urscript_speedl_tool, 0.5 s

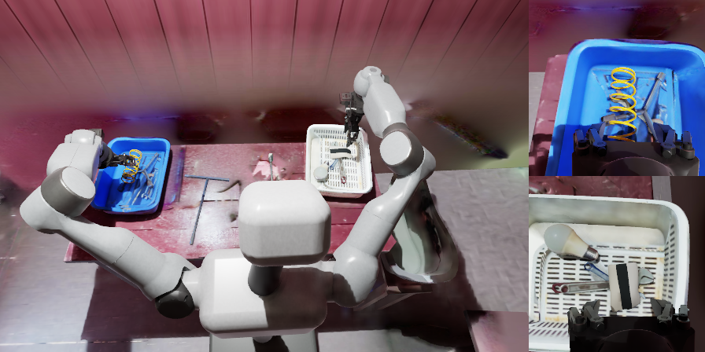R 345 1036 799, -1 100 0, 2 0 100, 75. L -528 1038 668, 0 92 39, 100 -2 5, 71. Camera 1158, 1 86 51, 100 -1 0

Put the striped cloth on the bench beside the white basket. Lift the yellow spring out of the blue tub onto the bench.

speedl(in_tool([-0.004, 0.001, 0.017, 0.00, 0.00, -0.03]), a=5) # right
rq_move(39) # right
speedl(in_tool([0.006, -0.004, 0.016, 0.01, 0.00, 0.00]), a=5) # left
rq_move(50) # left
